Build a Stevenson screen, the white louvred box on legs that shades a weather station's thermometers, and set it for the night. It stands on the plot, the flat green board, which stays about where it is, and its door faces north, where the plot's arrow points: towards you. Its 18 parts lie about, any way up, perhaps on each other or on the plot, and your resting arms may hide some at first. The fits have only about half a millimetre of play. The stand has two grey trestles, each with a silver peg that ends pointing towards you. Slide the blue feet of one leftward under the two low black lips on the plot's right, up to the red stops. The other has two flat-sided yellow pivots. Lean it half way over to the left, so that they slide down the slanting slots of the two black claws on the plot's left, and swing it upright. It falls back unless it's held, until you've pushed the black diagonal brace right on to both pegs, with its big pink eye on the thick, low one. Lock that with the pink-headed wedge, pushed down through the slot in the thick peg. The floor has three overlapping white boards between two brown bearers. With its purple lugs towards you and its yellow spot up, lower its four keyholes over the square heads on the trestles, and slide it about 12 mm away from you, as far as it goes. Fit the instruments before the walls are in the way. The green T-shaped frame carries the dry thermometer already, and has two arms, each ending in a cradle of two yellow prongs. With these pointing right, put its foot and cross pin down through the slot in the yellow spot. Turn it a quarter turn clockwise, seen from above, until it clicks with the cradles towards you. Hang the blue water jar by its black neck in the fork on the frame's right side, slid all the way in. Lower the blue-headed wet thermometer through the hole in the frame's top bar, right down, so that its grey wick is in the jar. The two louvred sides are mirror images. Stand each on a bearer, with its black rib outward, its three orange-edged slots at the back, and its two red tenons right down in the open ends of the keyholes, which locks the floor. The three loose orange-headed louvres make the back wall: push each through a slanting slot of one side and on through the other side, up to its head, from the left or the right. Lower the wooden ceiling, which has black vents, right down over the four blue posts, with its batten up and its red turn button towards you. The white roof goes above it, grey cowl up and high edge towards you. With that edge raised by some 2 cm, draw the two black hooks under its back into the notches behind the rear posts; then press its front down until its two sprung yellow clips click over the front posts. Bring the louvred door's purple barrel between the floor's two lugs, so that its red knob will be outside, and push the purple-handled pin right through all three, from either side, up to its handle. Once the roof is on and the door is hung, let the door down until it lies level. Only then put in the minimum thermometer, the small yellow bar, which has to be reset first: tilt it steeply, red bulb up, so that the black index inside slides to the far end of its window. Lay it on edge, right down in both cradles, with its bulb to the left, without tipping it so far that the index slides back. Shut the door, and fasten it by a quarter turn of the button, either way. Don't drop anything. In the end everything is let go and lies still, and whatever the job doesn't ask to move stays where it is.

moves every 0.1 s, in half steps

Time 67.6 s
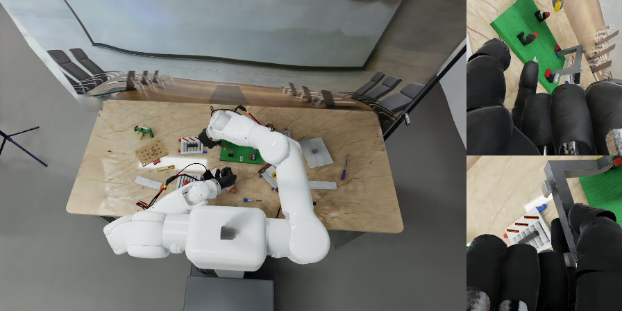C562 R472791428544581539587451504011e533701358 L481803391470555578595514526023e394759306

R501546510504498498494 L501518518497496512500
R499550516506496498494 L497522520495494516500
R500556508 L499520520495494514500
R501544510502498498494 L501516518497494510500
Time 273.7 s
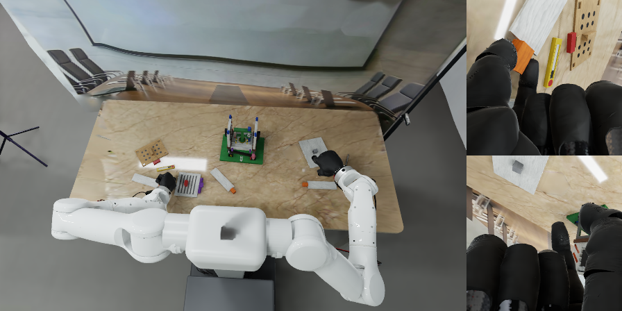C562 R585775380456589511511518402024e596746262 L408817376455588513531501595015e367715308

hold
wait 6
R467468512494500498500 L494456496497502486490
R435436524490498499500 L488412493492504472490
R414414533492494496500 L472384498494500470490
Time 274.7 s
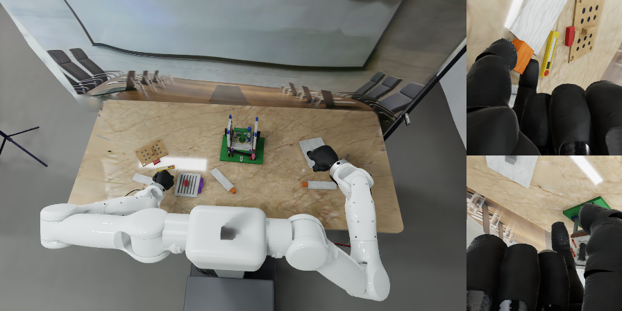C562 R577767382456590506510512401024e600743266 L408807374468594509534502594015e365707299

R416418533492496494500 L470380500494500470490
R421438528492496494500 L474396501497500476490
R431456524494496496500 L474410503499500480490
R435466522492496496500e528462565 L480420499497500480490
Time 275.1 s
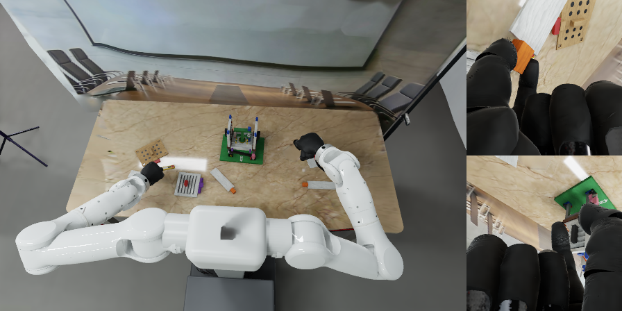C562 R562756388458591500511505401024e608735280 L405789373487599504536501593015e366696282

R435474522492496496500 L482428505497498482490
R431480524494496496500 L489436511497498480490
R429486524492498496500 L491440513495498478490
R455488515 L487462511497496488490
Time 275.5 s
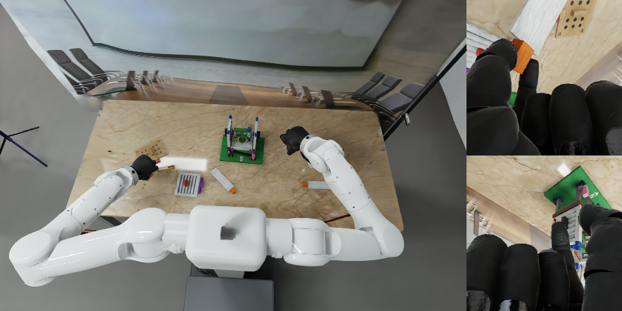C562 R549753392460591494512499401024e609732295 L404777374502600499535500594015e367693275

R453490519496496500500 L491474513500496492490
R445496523492498498500 L499480510495496486490
R427494526492498498500 L497476516495496484490
R451492519 L499482514497498490490
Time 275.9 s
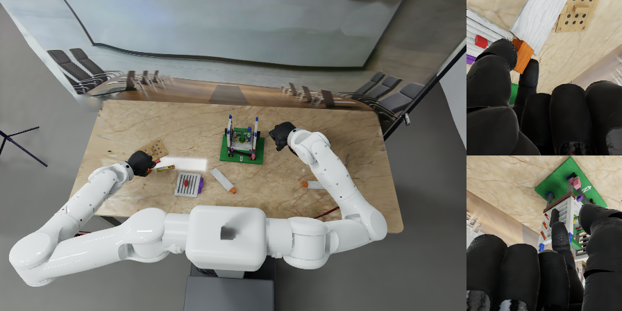C562 R538753396461591488513493401024e603738308 L404773376512599496532500595015e367694275

R449492517496498500500 L501488516497496490490
R443496523492500498500 L505490518495496486490
R427496524492496498500 L503490520495496486490
R453494517 L503492514497496490490
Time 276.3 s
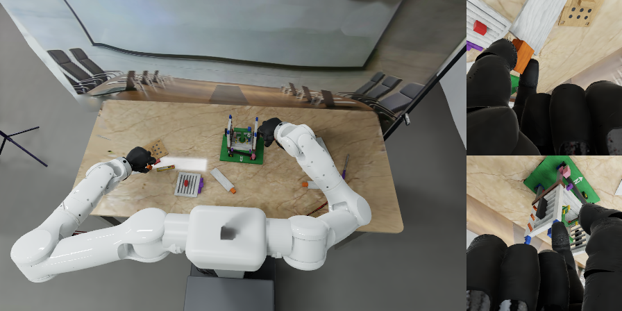C562 R527753400462591484514488402024e595742321 L405771379522597494529500596015e366695278

R453494517494498498500 L505496516495496490490
R443496523490500499500 L507498520493494484490
R427496526490498499500 L507496526493494482490
R455496518 L505498518495496490490
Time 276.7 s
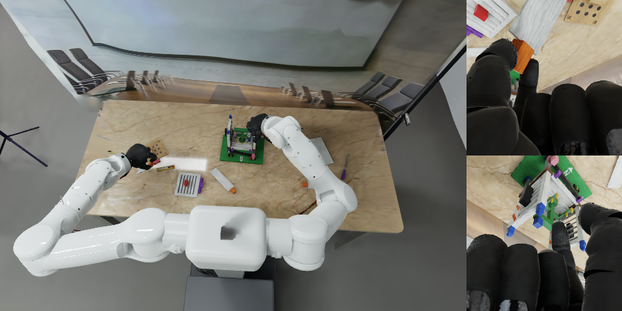C562 R517753404462590478514482403024e586742330 L406771382532594490526501597015e366697281

R455496516496500498500 L505500518497496490490
R445498523492500498500e463476548 L509498522495494484490
R429498524490498499500e453470555 L509500524493492482490
R457496518 L507502516495496490490
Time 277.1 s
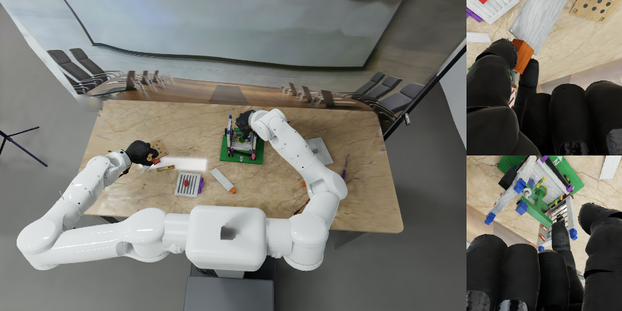C562 R504753408463589473514476404024e577739340 L408770387542590489522502598015e365699286

R455500516494498498500 L507504516493496490490
R445506523492500496500 L509502520491494484490
R431506524492498496500 L509502526493494482490
R461502514e471476526 L505502516495496490490
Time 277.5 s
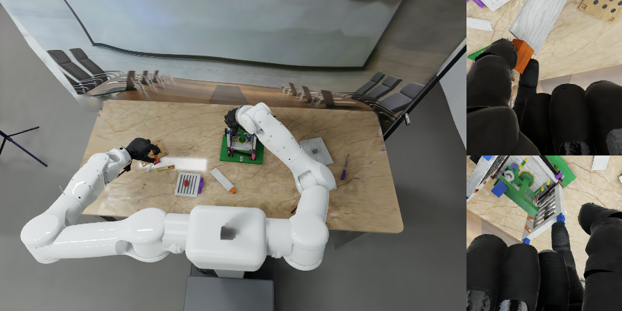C562 R493754412465588468514471405024e567736347 L410771391552584486518505598015e365701290

R463508514494500498500e473474524 L507502514495496490490
R451516523492500496500 L509500518493494484490
R433520524490498499500 L509502522491492482490
R455512516 L507504516493496488490
